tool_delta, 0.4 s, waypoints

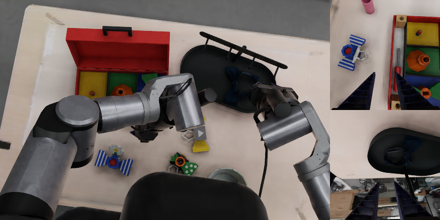R 277 1105 274, 5 89 46, -99 0 11, 33. L -93 1139 172, -53 85 -5, -6 2 100, 43. Camera 1222, 0 98 18, 100 0 0

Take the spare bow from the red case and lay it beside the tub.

R500500500500500500501 L480523493472500544499
